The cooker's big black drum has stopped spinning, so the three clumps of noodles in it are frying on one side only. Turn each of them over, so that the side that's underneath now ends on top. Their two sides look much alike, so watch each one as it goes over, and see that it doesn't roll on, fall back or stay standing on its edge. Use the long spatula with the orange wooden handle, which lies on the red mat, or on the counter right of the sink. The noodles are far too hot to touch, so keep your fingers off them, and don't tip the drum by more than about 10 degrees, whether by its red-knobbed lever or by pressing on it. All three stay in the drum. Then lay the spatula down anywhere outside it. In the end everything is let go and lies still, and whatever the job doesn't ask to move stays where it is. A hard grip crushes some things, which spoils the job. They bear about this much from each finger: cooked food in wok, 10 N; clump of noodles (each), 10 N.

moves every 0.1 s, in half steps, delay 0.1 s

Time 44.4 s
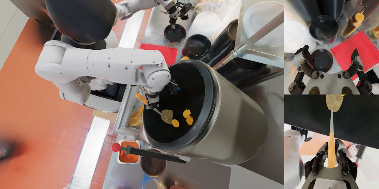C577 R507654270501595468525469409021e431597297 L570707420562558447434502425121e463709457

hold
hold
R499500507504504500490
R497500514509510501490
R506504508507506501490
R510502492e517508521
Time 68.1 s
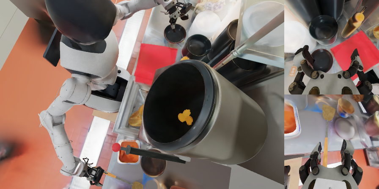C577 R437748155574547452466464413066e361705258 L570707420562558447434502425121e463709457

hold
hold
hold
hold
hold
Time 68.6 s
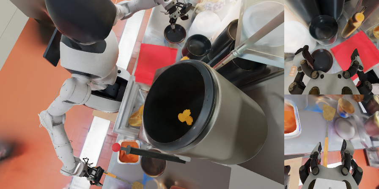C577 R437748156574547452466464413066e361705258 L570707420562558447434502425121e463709457

hold
hold
hold
hold
hold
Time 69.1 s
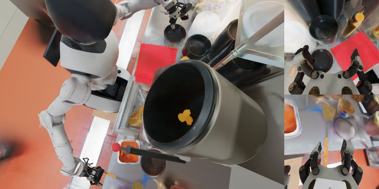C577 R437748156574547452466464413066e361705258 L570707420562558447434502425121e463709457

hold
hold
hold
hold
hold
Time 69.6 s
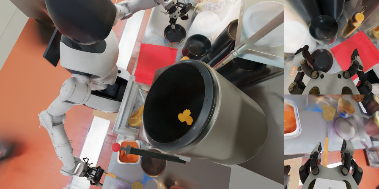C577 R437748156574547452466464413066e361705258 L570707420562558447434502425121e463709457

done
